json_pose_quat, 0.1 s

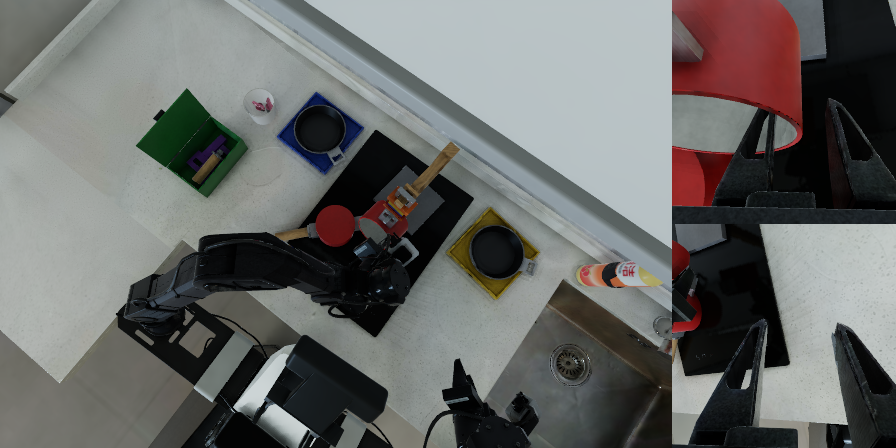R 234 -234 203, 61 23 -76, -28 -84 -47, 39. L 374 -4 100, 75 -6 -66, -23 -96 -17, 26. Camera 235 47 900, 14 9 -99, 56 -83 0
{"right": {"position": [0.234, -0.234, 0.203], "rotation": [0.193, -0.914, 0.212, -0.287], "gripper": 0.039}, "left": {"position": [0.374, -0.004, 0.100], "rotation": [0.031, -0.900, 0.143, -0.410], "gripper": 0.026}}

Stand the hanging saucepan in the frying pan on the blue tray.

{"right": {"gripper": 0.040}, "left": {"position": [0.377, -0.005, 0.099], "rotation": [0.027, -0.900, 0.141, -0.411], "gripper": 0.000}}
